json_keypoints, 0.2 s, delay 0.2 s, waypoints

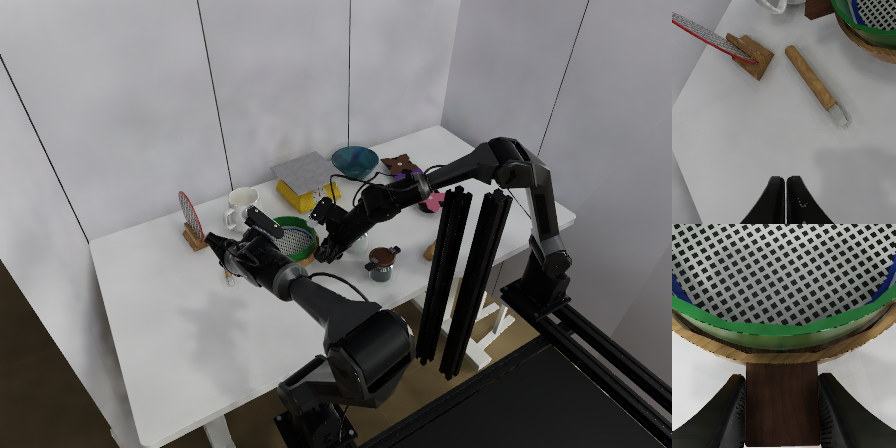R 293 107 76, 44 34 -83, 61 -79 0, 30. L 280 323 181, 76 -1 -65, -55 -55 -63, 0. Camera -393 497 848, 64 -40 -66, -53 -85 0
{"right": {"points": [239.3, 65.2, 174.8, 277.6, 126.2, 75.6, 307.9, 86.9, 75.6]}, "left": {"points": [188.4, 324.2, 258.7, 274.2, 317.2, 174.5, 285.1, 328.2, 187.1]}}

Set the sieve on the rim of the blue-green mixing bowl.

{"right": {"points": [272.8, 14.9, 251.3, 321.2, 64.5, 152.8, 333.2, 48.5, 152.7]}, "left": {"points": [189.3, 324.4, 260.1, 274.4, 316.7, 175.3, 285.5, 327.7, 187.8]}}
